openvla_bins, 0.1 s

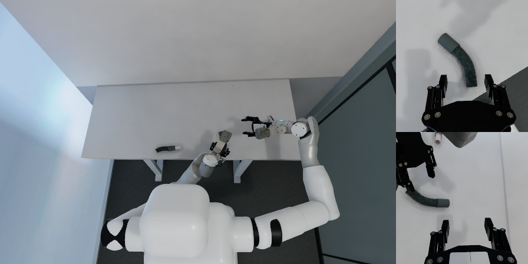R 227 -26 1100, -78 -4 62, -16 -95 -25, 58. L 121 78 1173, 33 -25 91, 86 47 -19, 59. Camera 1194, -1 -39 -92

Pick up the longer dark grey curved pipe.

126 128 127 128 129 125 203 130 130 128 124 128 128 205
